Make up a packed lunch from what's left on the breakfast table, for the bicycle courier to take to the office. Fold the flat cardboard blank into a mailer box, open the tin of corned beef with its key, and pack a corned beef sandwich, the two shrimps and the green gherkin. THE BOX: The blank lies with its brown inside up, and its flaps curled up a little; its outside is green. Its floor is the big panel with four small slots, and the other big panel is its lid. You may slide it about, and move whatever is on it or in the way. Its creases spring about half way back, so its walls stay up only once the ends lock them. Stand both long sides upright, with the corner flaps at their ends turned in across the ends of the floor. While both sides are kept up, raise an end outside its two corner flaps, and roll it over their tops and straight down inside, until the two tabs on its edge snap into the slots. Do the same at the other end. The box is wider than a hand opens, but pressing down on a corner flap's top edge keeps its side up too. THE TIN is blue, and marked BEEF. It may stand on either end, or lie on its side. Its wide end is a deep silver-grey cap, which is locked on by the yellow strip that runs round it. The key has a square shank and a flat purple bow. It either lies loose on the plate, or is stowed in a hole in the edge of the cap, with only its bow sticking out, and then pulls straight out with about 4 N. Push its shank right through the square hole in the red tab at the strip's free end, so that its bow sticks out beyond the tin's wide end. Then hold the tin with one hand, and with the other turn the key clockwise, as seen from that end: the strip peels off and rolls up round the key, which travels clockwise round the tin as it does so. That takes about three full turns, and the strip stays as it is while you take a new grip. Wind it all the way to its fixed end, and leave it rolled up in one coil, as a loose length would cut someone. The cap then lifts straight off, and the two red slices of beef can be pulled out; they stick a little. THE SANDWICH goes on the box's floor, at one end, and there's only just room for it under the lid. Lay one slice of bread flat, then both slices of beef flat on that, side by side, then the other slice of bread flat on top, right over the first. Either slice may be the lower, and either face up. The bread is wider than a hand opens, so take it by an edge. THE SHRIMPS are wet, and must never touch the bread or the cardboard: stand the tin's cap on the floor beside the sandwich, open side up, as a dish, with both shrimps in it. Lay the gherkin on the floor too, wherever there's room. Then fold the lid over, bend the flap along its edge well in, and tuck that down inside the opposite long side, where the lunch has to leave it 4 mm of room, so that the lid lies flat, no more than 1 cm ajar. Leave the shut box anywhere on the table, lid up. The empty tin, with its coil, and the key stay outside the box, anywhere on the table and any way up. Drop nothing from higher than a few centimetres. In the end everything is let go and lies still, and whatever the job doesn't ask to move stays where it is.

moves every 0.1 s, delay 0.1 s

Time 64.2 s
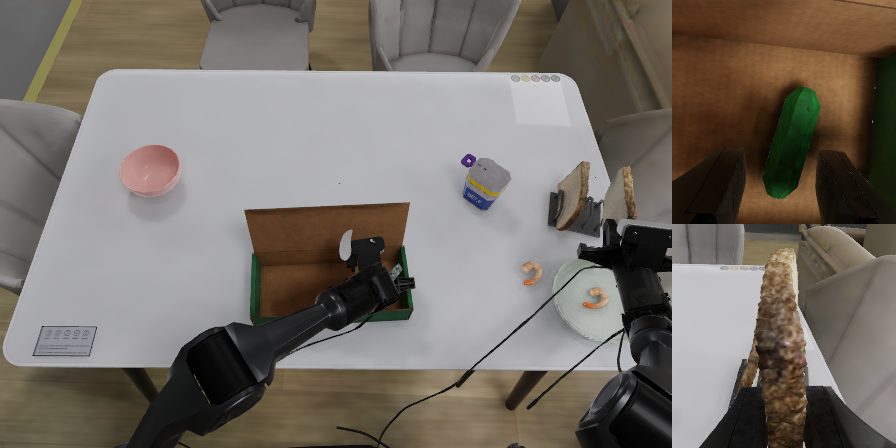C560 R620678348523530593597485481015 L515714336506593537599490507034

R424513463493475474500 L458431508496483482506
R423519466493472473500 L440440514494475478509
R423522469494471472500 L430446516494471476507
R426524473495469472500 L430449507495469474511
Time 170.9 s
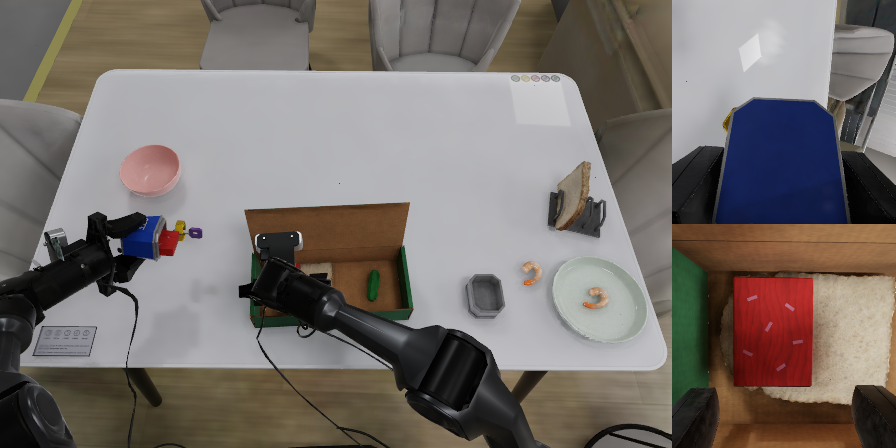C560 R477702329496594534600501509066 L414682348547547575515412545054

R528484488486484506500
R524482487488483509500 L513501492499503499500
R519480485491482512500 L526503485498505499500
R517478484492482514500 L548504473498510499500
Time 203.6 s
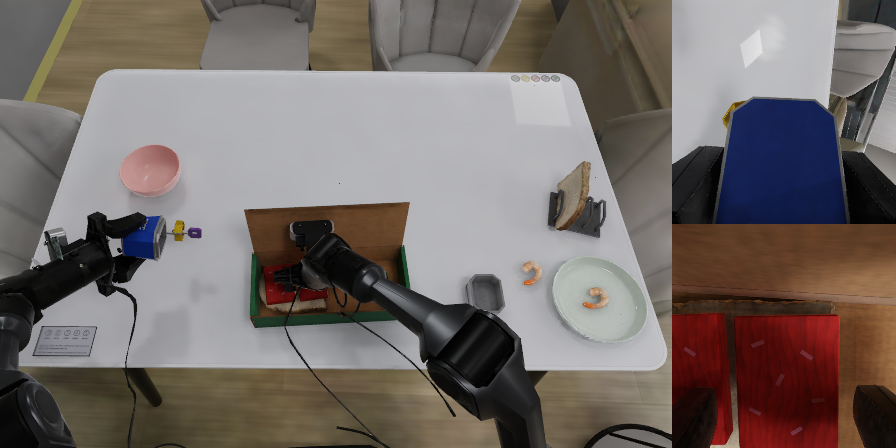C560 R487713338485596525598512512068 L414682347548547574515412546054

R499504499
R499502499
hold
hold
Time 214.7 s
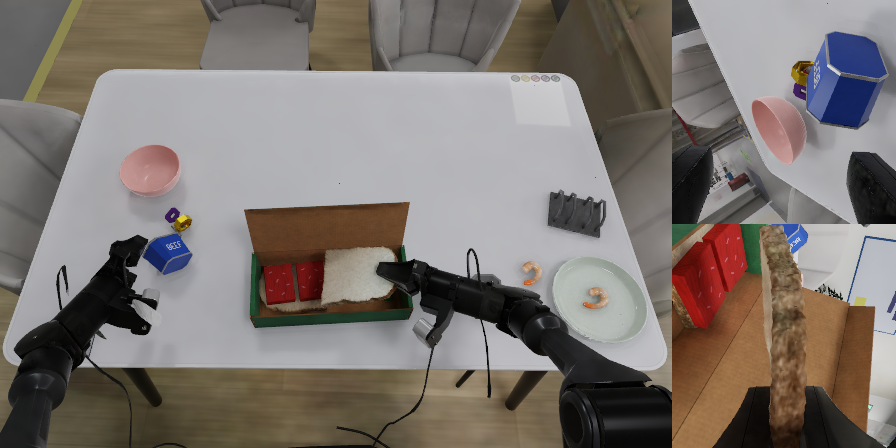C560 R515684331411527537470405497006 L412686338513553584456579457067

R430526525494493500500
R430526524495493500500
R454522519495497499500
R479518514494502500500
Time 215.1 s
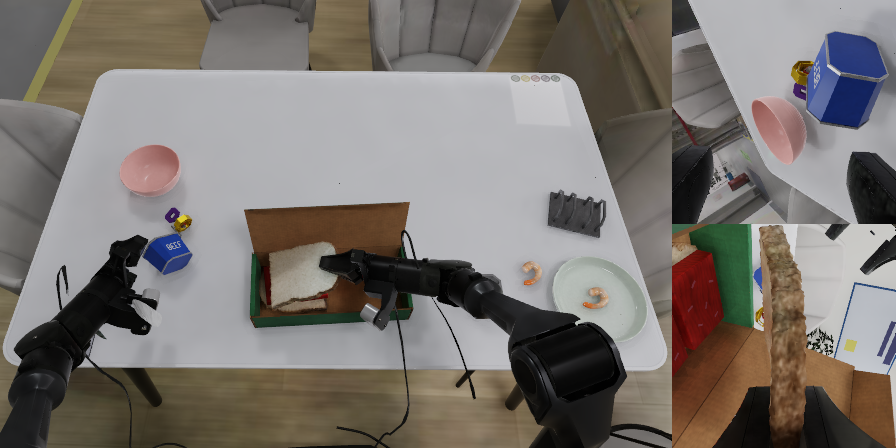C560 R492688336406527522471405492006 L412686338513553584456579458067

R496514512494505500500
R500512511494506500500
R500511511494506500500
R500511510495506500500
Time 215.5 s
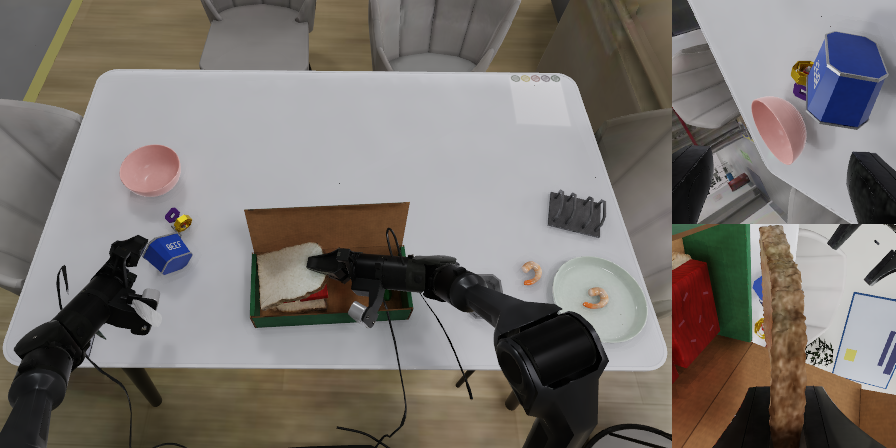C560 R488690337406527520471405493006 L412686338513553584456579458067

R501509509496505500500
R501505505498503500500
R500501502
hold
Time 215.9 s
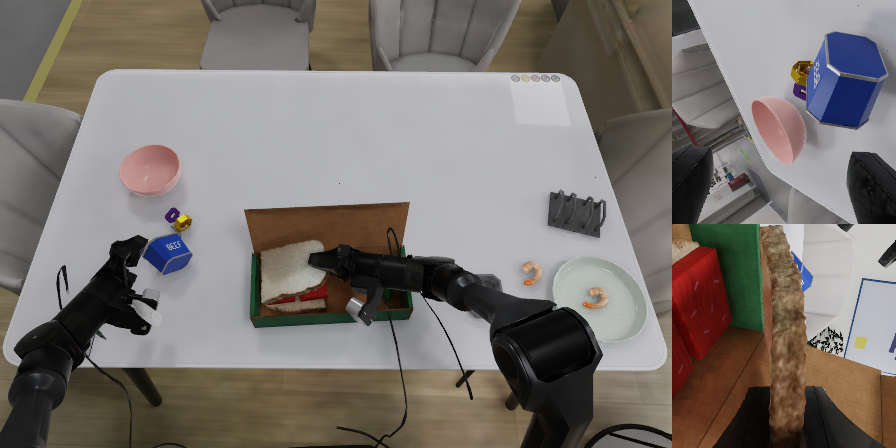C560 R489693339407529523470405498006 L412686338513553584456579458067

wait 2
R498508500
R496516502
R495520502
R494519502
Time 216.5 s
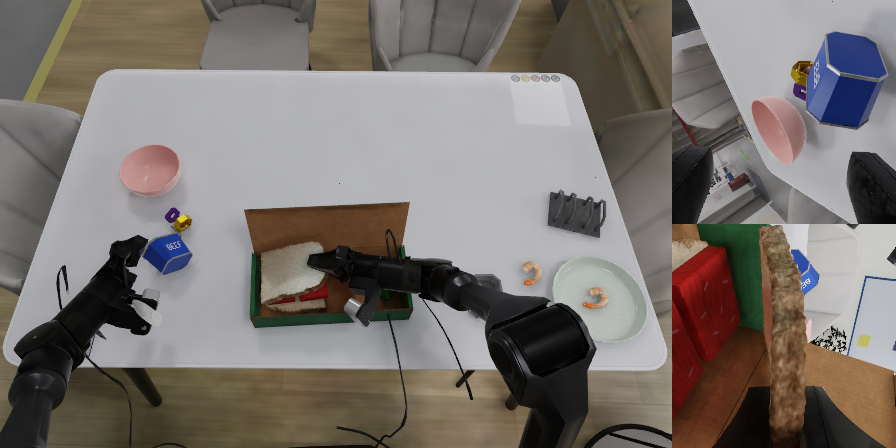C560 R488696340407529524469405499006 L412686338513553584456579458067

R493514501
R493510500
R494505498502498499514
R497504498502498495510
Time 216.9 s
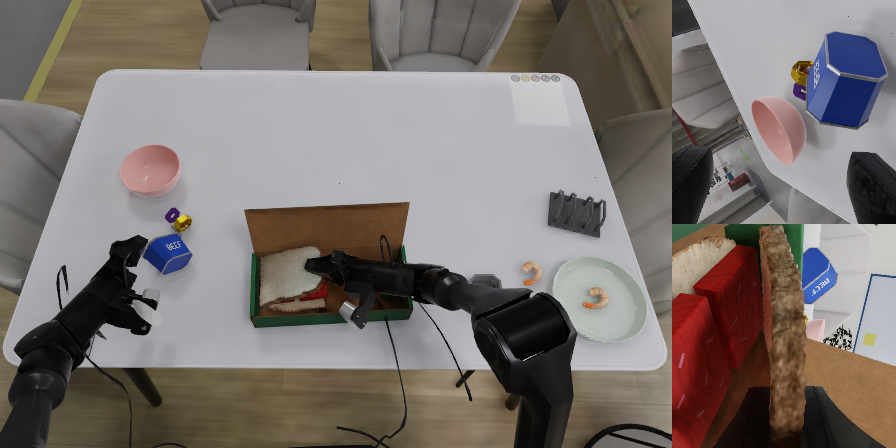C560 R487702341408530524469405500008 L412686338513553584456579458067

R498505498502498492519
R500507498502499490514
R501505497502498486516
R503503496503498483509
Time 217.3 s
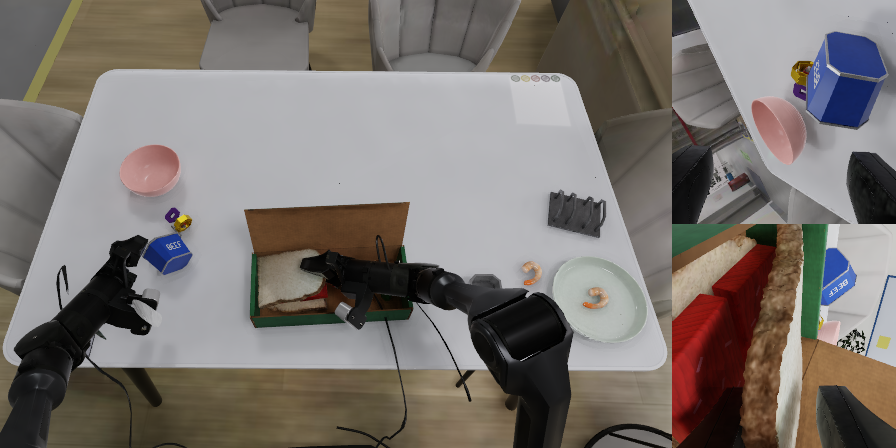C560 R486705341411538525461408500032 L412686338513553584456579458067

R504499497503498482512
R505498498503498482509
R507498499502499484510
R509499500502500485507
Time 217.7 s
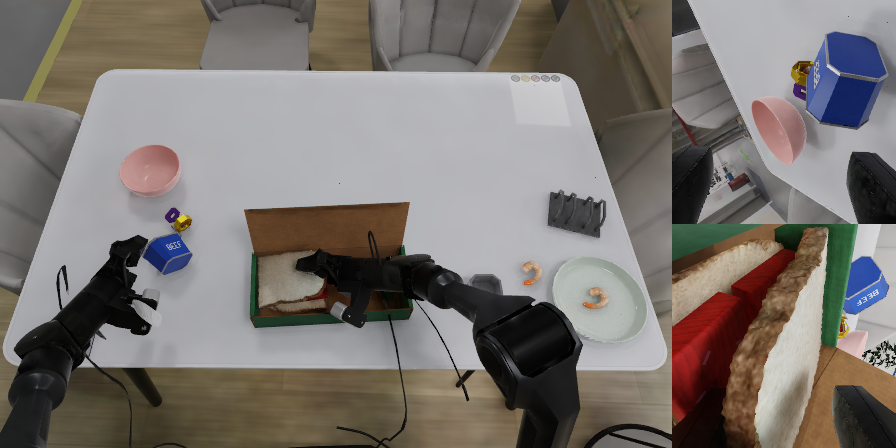C560 R486705341418552524446416499047 L412686338513553584456579458067

R513499501503500490500
R515499503503500493500
R516499504503500495500
R515500504503501496500
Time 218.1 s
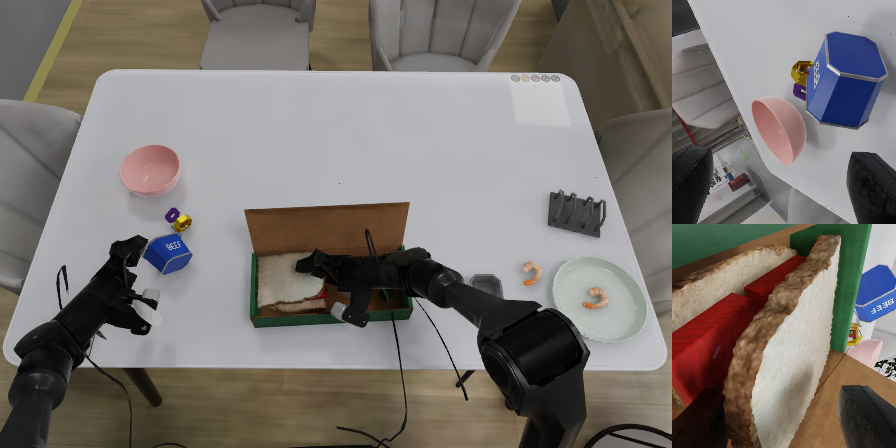C560 R488705340422558522440420498052 L412686338513553584456579458067

R515500503503501497500
R515501502503501497500
R516500502502500497500
R516500503502500497500
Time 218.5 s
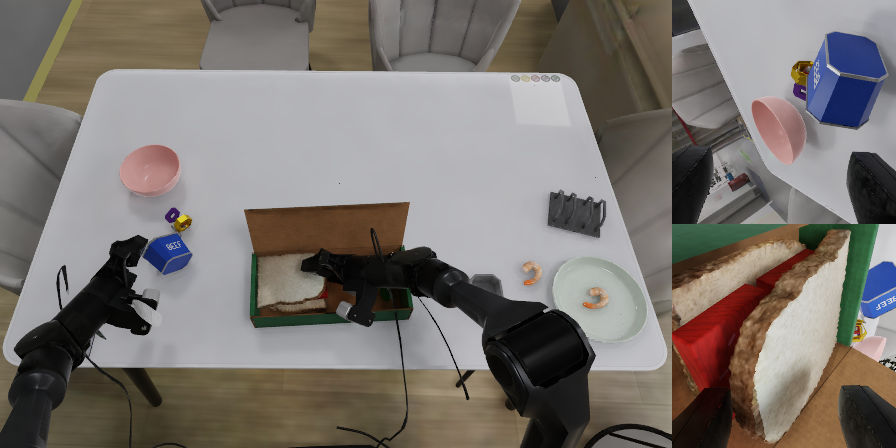C560 R490704340422559523439420498052 L412686338513553584456579458067

R514500502502500497500
R511501501502501497500
R509502501502501497500
R508502501502500497500
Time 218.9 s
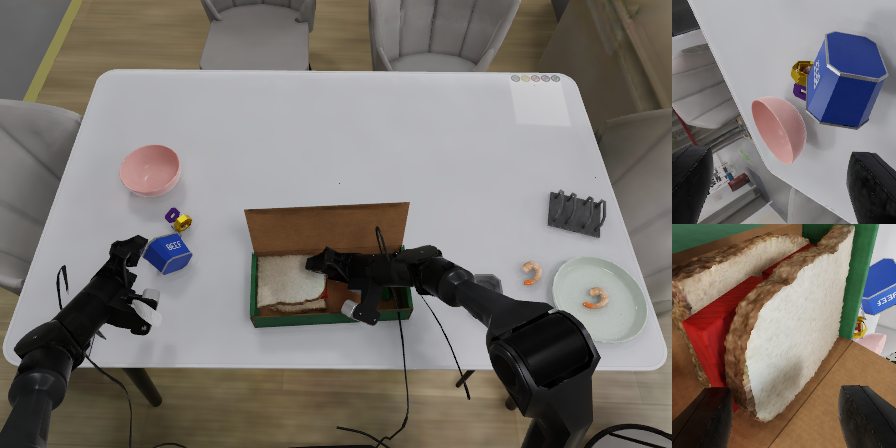C560 R492704340422558523439420497052 L412686338513553584456579458067

R508502502502500497500
R508501502502501497500
R506502501502500498500
R505502501
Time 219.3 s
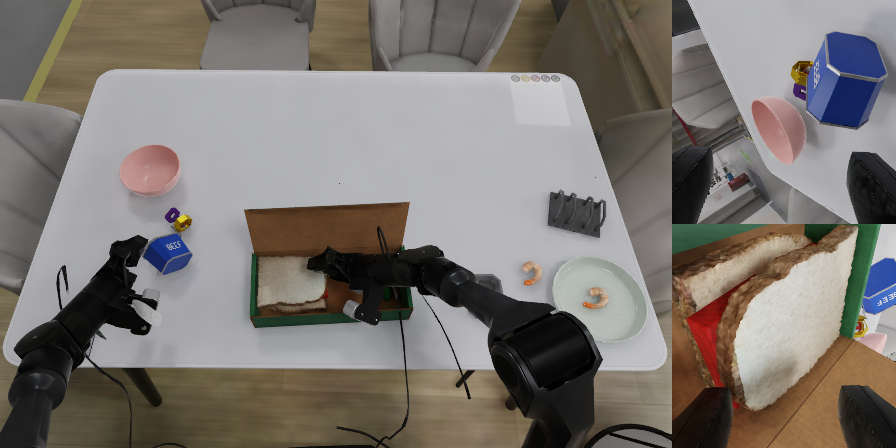C560 R493704340422559523439421497052 L412686338513553584456579458067

R503502502
R502501502
hold
hold
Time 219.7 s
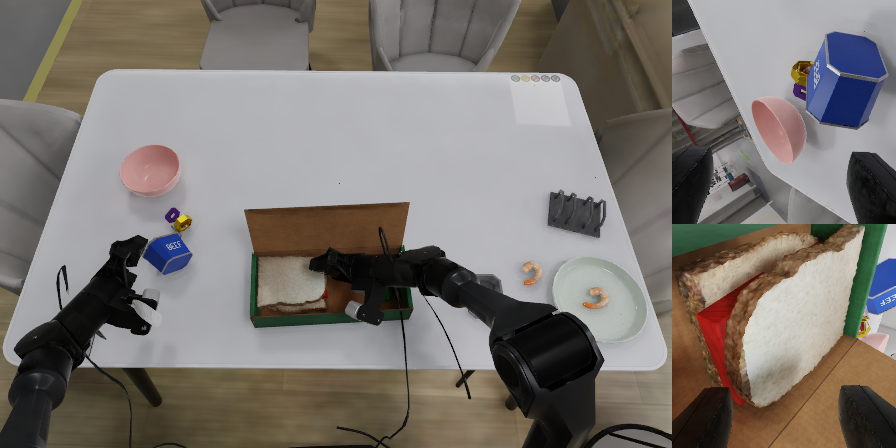C560 R494704341423559524438421496052 L412686338513553584456579458067

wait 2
R504482498500500506500
R509463496499500513500
R512450494499499520500
R512445492498498524500
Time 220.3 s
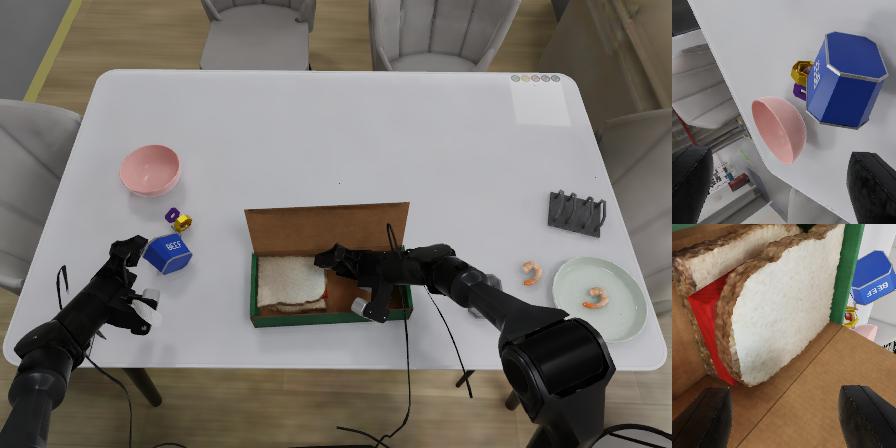C560 R497698341420554525443418496052 L412686338513553584456579458067

R529460495499512516500
R546475498500525506500
R560490503500536499506
R568499508500540496506
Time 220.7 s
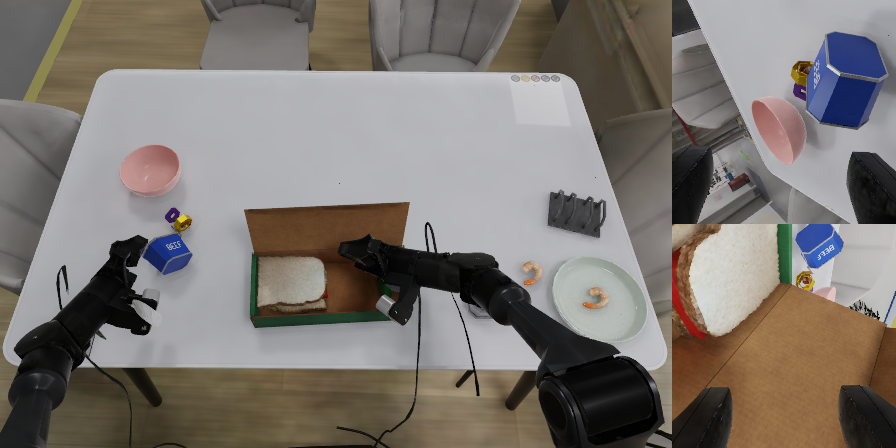C560 R508685339419543539454411502054 L412686338513553584456579458067

R573505510499541494505
R576508509498541492500
R577511509494541492500
R577513508491540492500
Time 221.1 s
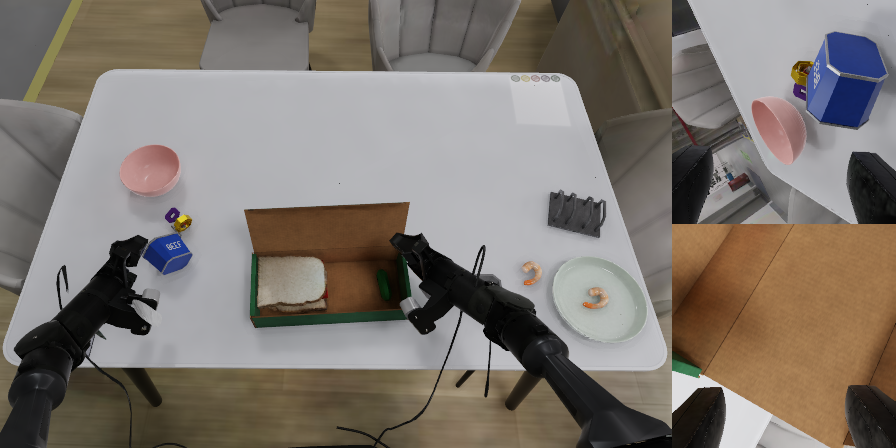C560 R532685341449548571452416523060 L412686338513553584456579458067

R575516507486538493505
R572519505483537494505
R566519505481535497505
R543513504485523499500
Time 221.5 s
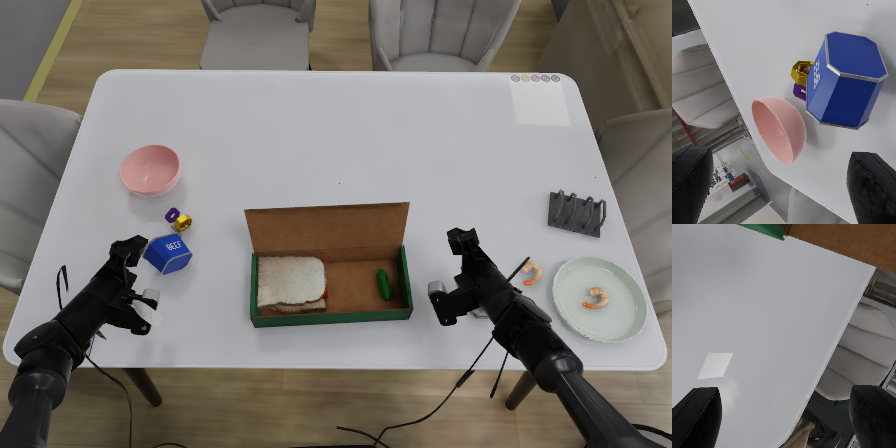C560 R557688342489561579463424554064 L412686338513553584456579458067

R541517504482521500500
R544522505479523503500
R552524506475527504500
R550527505473527508500
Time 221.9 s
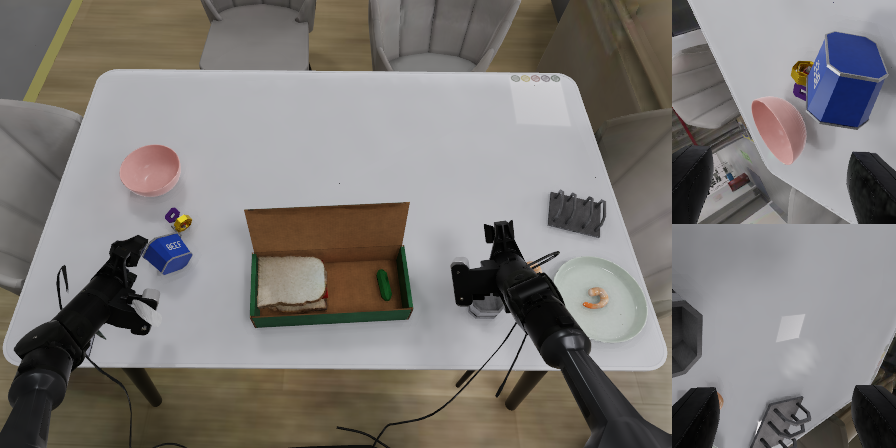C560 R573691343510576565486437576066 L412686338513553584456579458067

R548528504473526512500
R545530502473524516506
R542530500474522520506
R538531499475520524505
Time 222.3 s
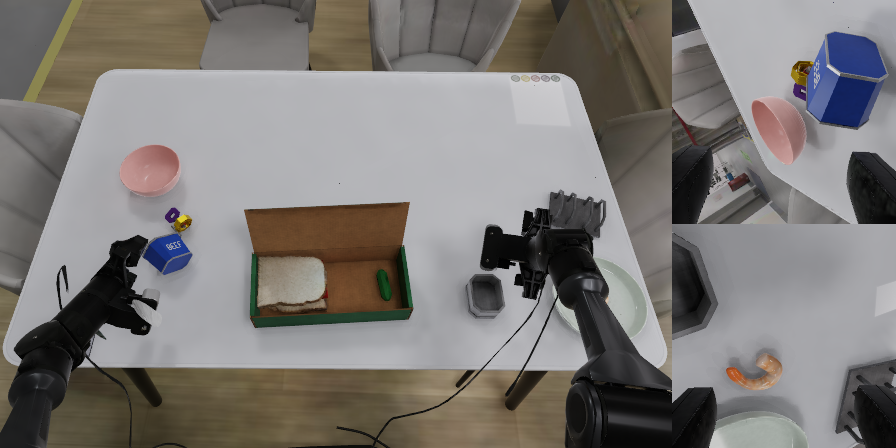C560 R588697345512592537523461589070 L412686338513553584456579458067

R535532497476518528500
R521524495483511520500
R508516493490504511500
R499509493494499504500
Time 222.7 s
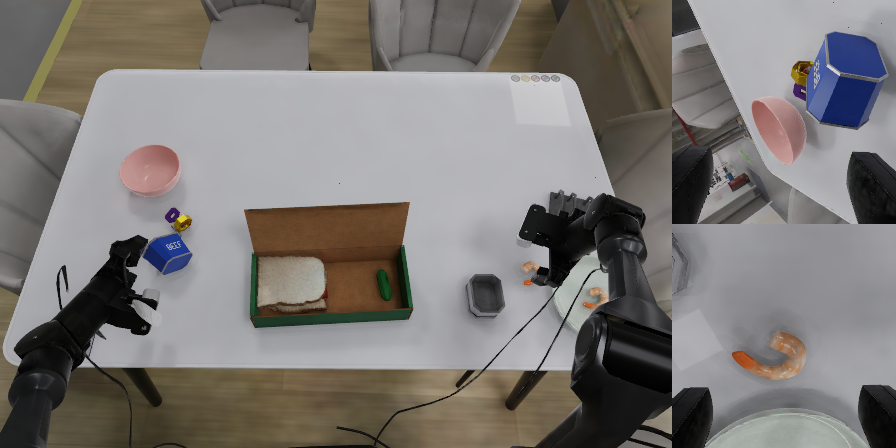C560 R600704346494598517548487587074 L412686338513553584456579458067

R497506495495498502500
R498506495496498501500
R498506494496498501500
R498505494496498501500
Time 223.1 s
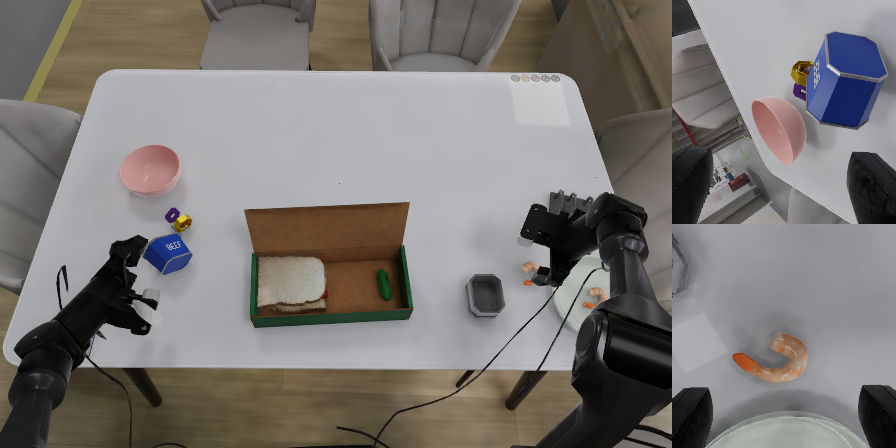C560 R600705346492598516548489587074 L412686338513553584456579458067

R499504496497499500500
R499502497
hold
hold
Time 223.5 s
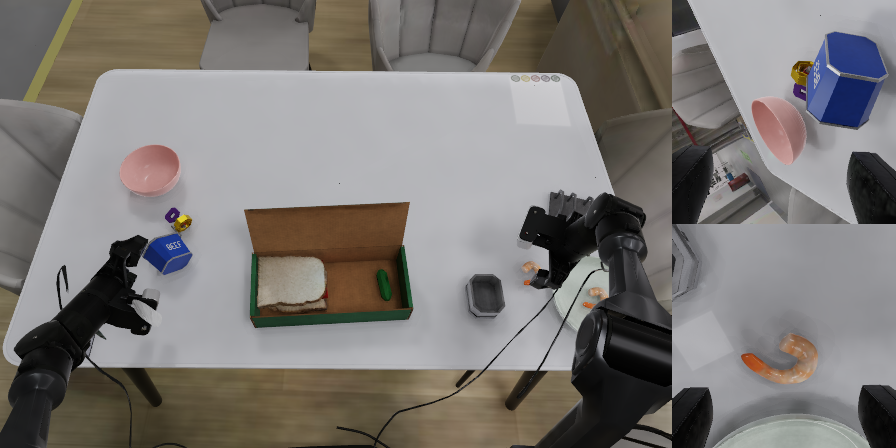C560 R599706345491599514547492588074 L412686338513553584456579458067

hold
R498512501496500500500
R497522503494500501500
R497526504493500501500
R498517503495500501500
R498513503
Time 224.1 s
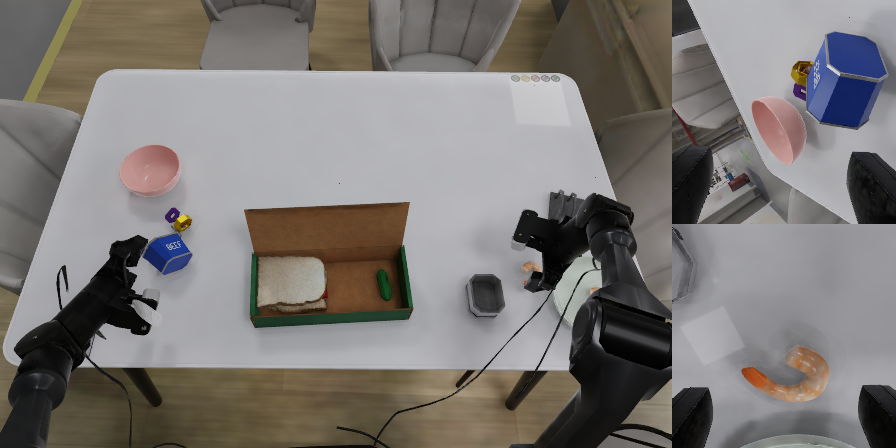C560 R598713346490599508547498589074 L412686338513553584456579458067

R500511502
R500512502
R500509502
R500509501
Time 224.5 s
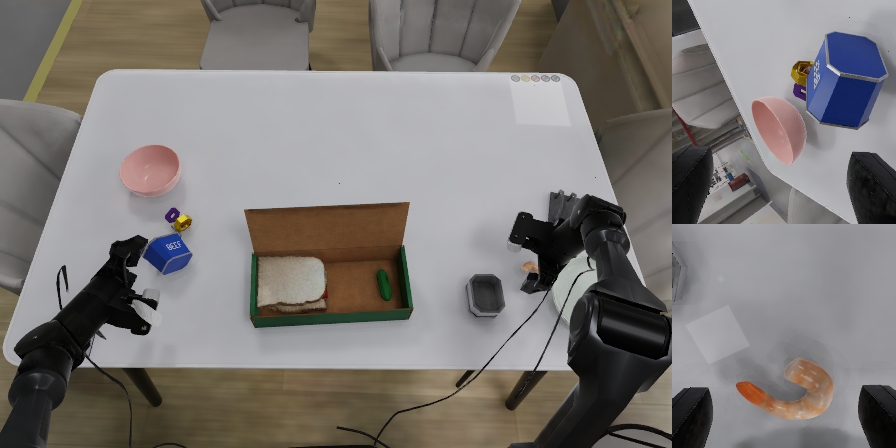C560 R598716346490599506546499589074 L412686338513553584456579458067

R499509500
R500510500
R499510500
R499510501
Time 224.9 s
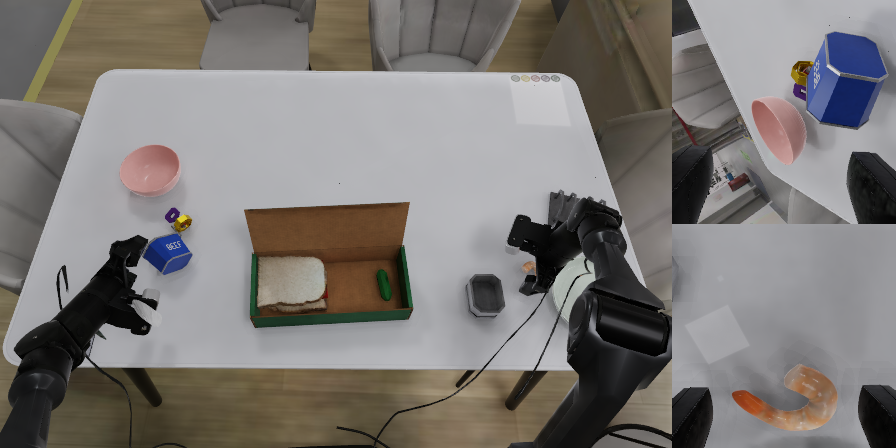C560 R598719346490599506547499588074 L412686338513553584456579458067

R499507501
R499504500
R499502500
R499501500501500500495
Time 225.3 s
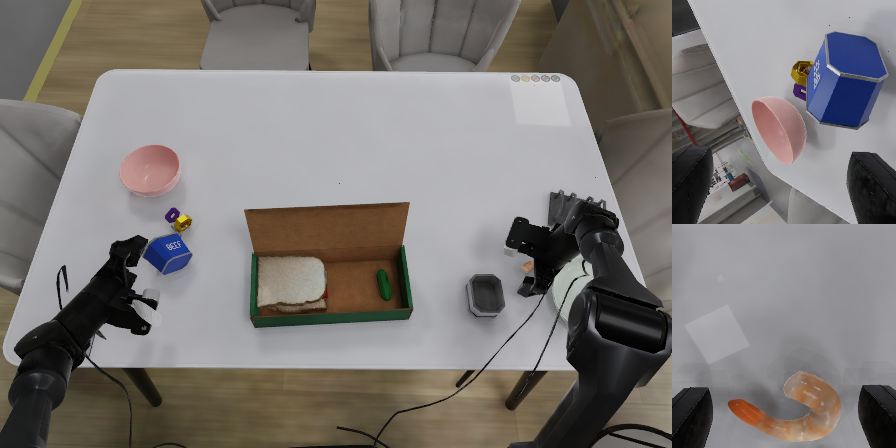C560 R598721346490599506547499588074 L412686338513553584456579458067

R499501500501500500495
R499501500500500500495
R500500501500500499495
R500500501501500499495
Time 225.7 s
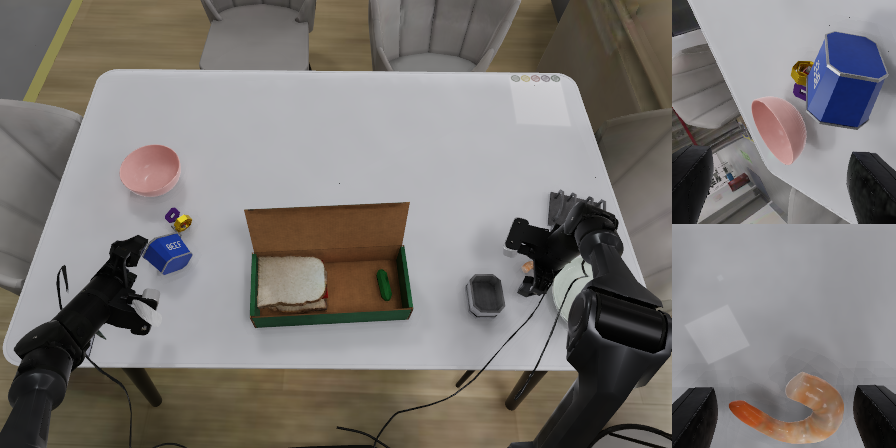C560 R598721346490599506547499588067 L412686338513553584456579458067

R500500501501500500495
R501500500500500500495
R500499500500500500495
R501499500500500500495
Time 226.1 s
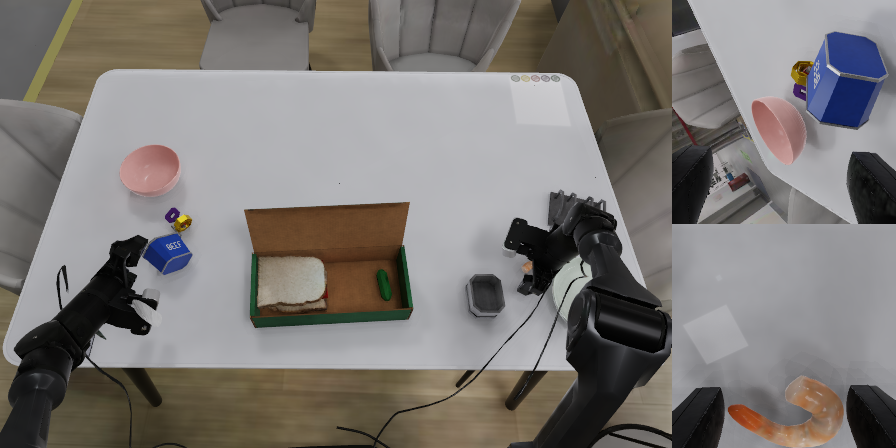C560 R598721346491599506547499588060 L412686338513553584456579458067

R500499500500500500495
R500499500500500500495
R500499500500500500495
R500499500500500500495
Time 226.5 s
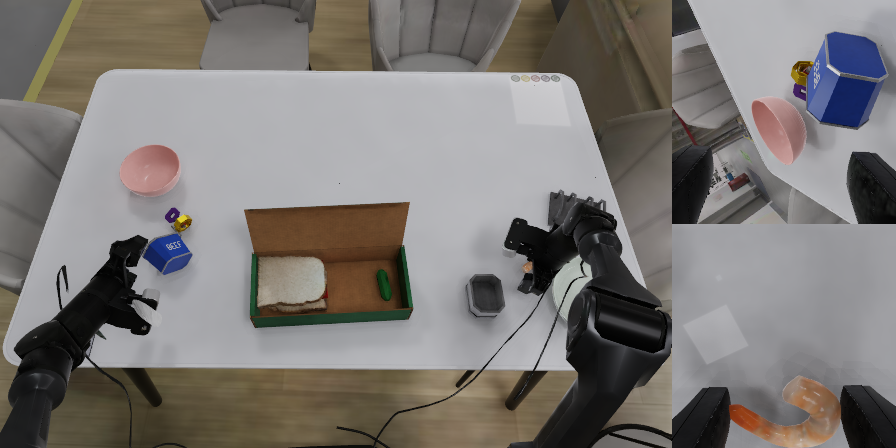C560 R598721346491599506547499588053 L412686338513553584456579458067

R500499500500500500495
R500499500500500500495
R500499500500500500495
R500499500500500500508
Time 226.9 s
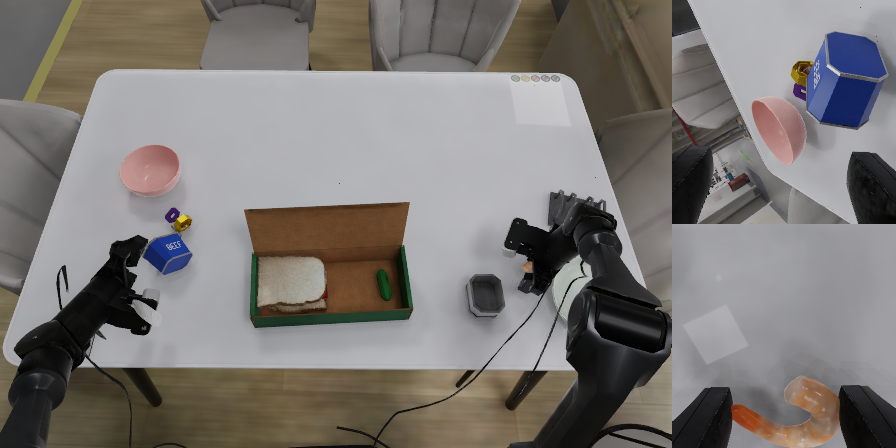C560 R598721346491599506547499588052 L412686338513553584456579458067

hold
hold
hold
R498485499
R496472497
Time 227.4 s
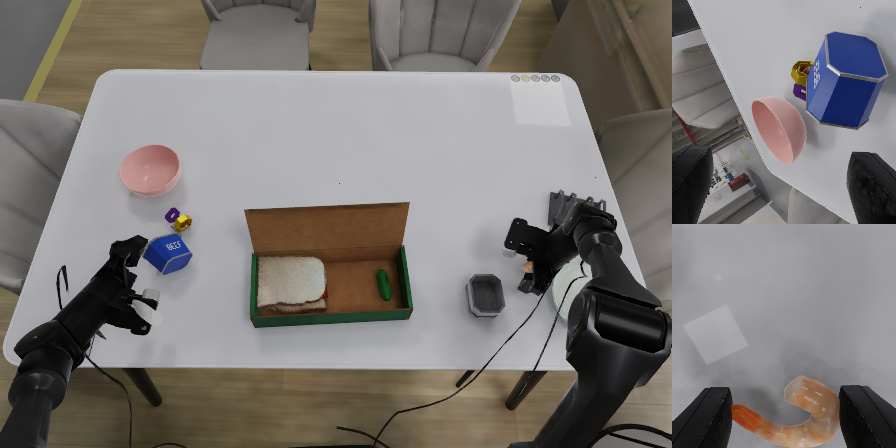C560 R598721346491599506547499588052 L412686338513553584456579458067

R493462496
R490459495
R479470489499496500500
R469482484499493500500
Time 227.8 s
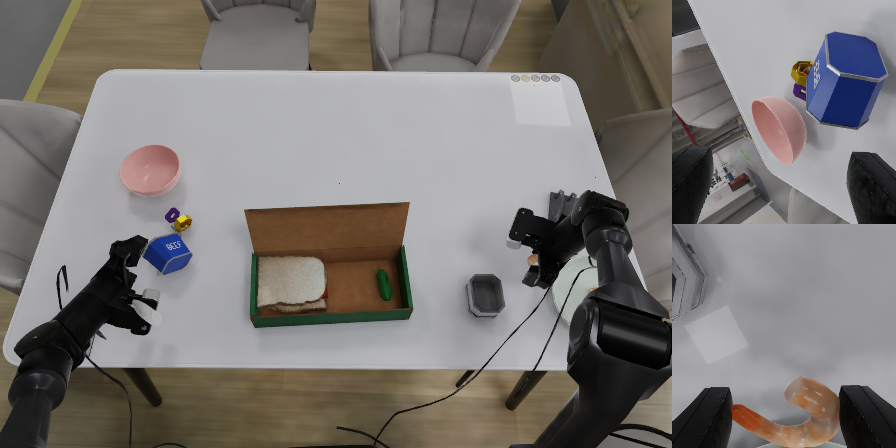C560 R596709345490599507546498589052 L412686338513553584456579458067

R471492485499492500500
R468500483498492500500
R469503482498492500500
R470504483499492500500
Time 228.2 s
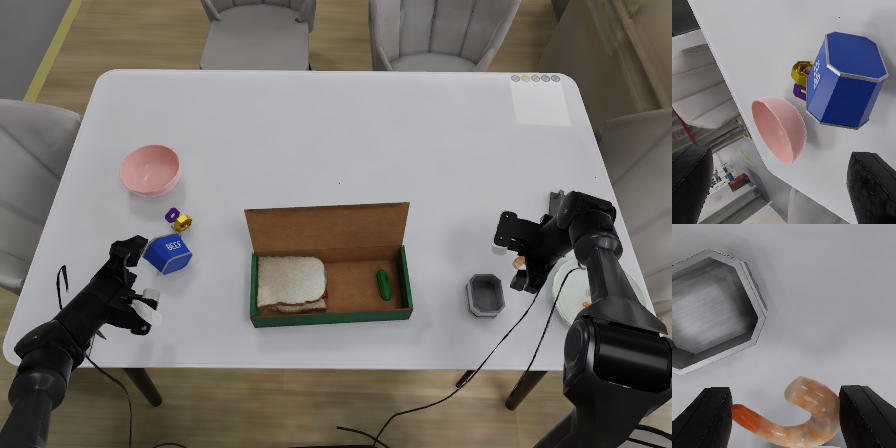C560 R585705340490599506538499592052 L412686338513553584456579458067

R480504490500494500500
R484504494500495499500
R486505494500496499500
R486506494500496499500
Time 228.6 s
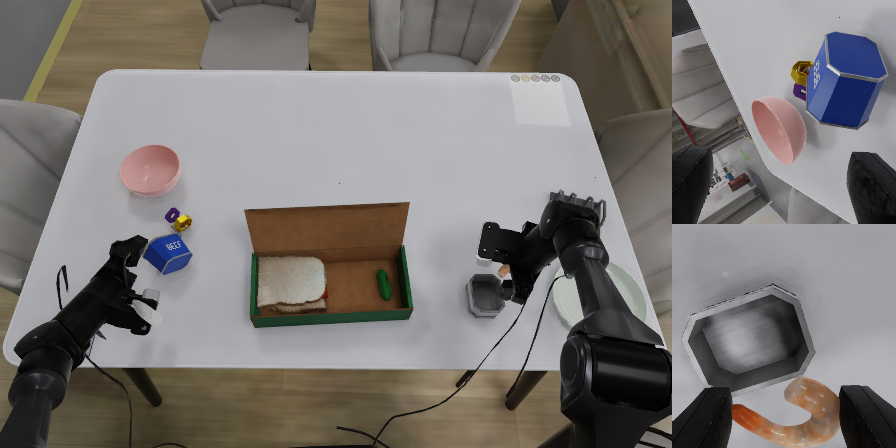C560 R578704336489599504532499595052 L412686338513553584456579458067

R487506494500497500500
R490506495500497500500
R491506496
R491506497499498500500
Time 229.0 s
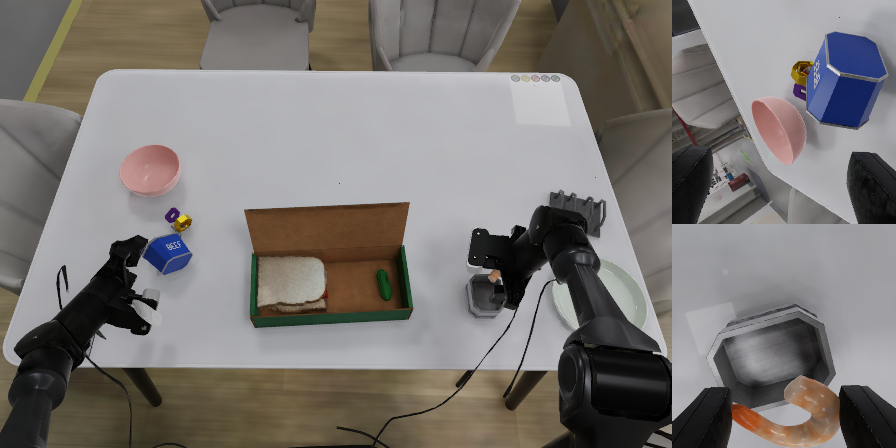C560 R574704334489599504528499596052 L412686338513553584456579458067

R491506497
R492506497499498500500
R494506497
R497506498
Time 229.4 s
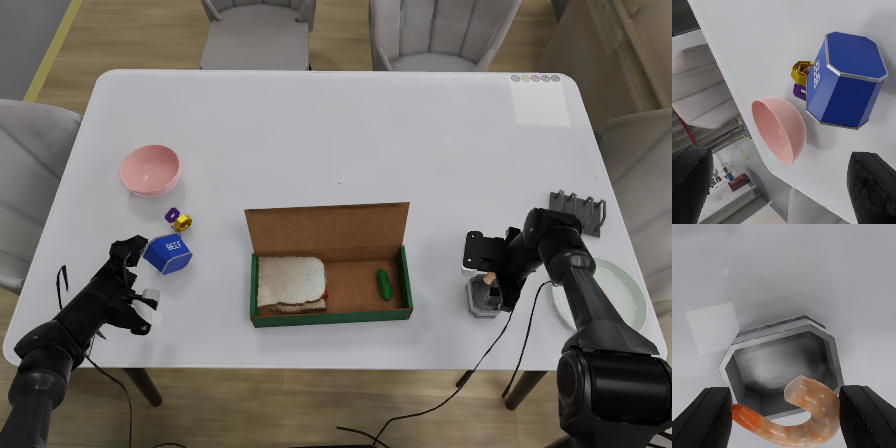C560 R571704333489599504526499597052 L412686338513553584456579458067

R498507499
R499507500
R499507500
R499507500
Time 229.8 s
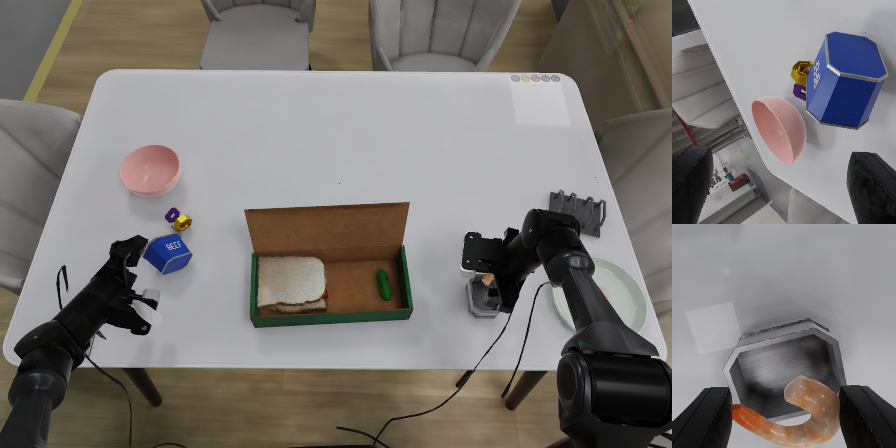C560 R571704333489599504525499597052 L412686338513553584456579458067

R500506500
R500505500
R500504500
R500503500
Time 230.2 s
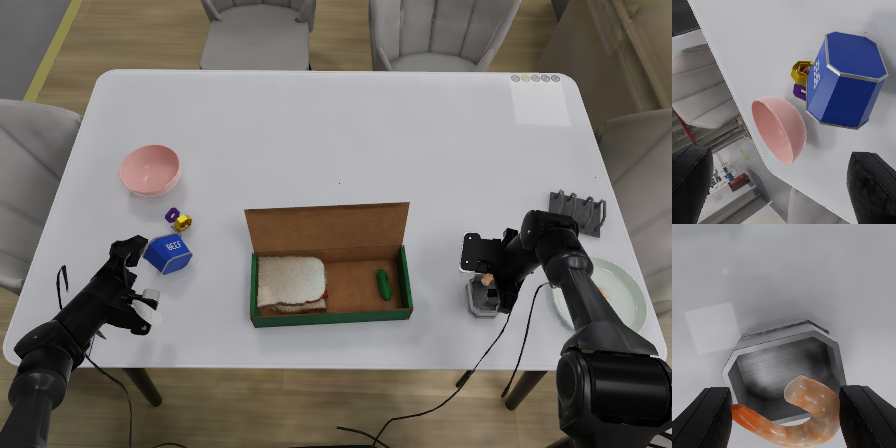C560 R571704333489599504525499597052 L412686338513553584456579458067

hold
hold
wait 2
R500505500
R500509501
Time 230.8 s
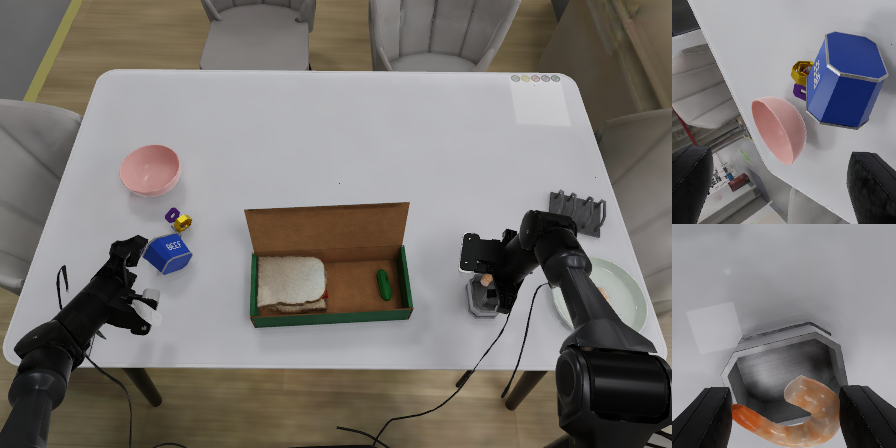C560 R571705333489599504525499597052 L412686338513553584456579458067

R500511501
R500508501
R500506500
R500506501501499500500
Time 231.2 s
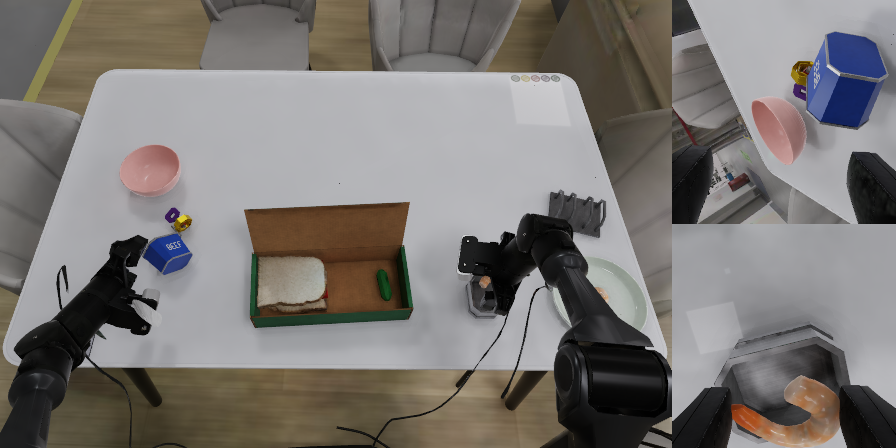C560 R571708333489599503526499597052 L412686338513553584456579458067

R500508501
R499509501
R499506501
R499503500
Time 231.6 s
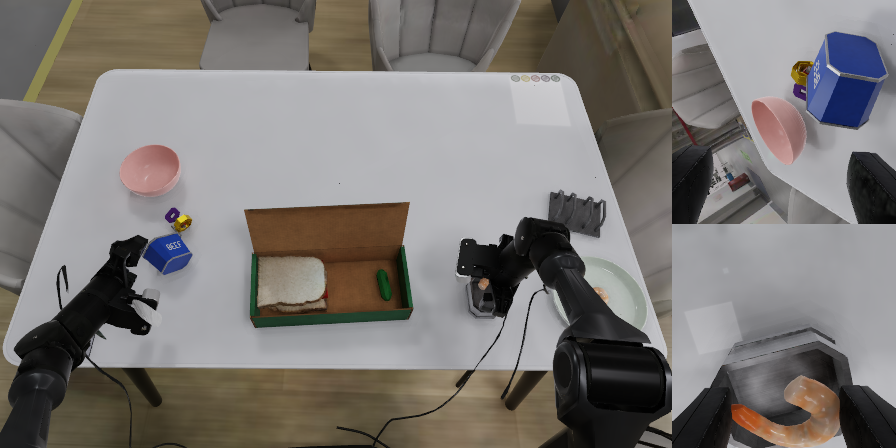C560 R571711333490599504526499597052 L412686338513553584456579458067

hold
R499500500500498500517
R499499500500498500517
R499499500500499500509
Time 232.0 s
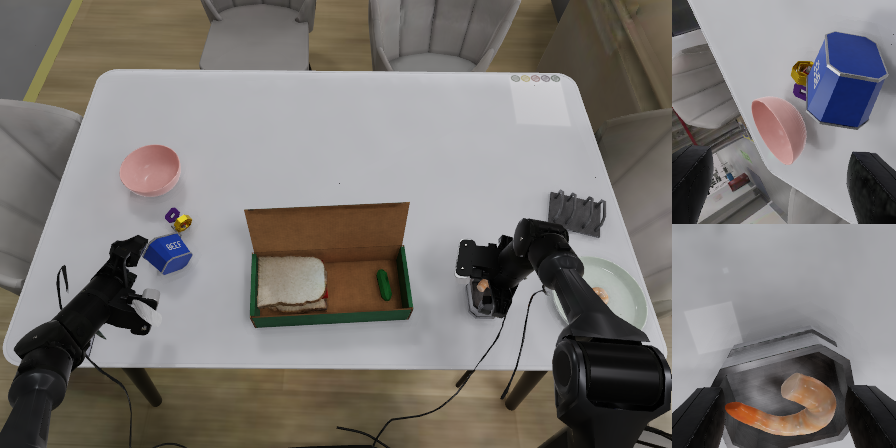C560 R571711333490599504526499597064 L412686338513553584456579458067

hold
hold
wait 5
R503484501500501500500
R507468502500503500500
